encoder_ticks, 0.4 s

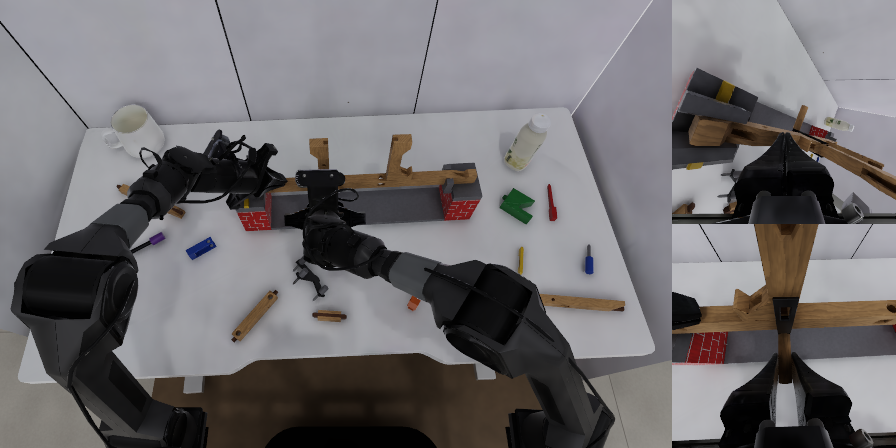R joints 57 129 -96 -46 46 82, 389 60 95, 63 3 -77, 4 -100 -1, 15. L joints -6 106 -70 -58 40 3, 431 150 141, 39 -59 -71, 40 -59 71, 0. Camera -5 23 834, 44 2 -90, 1 -100 -2
2698,3514,959,1521,2567,2977,15,1982,3260,1257,1383,2505,2079,0

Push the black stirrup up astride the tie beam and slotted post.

2703,3532,969,1538,2566,2967,0,1982,3267,1254,1399,2513,2069,0
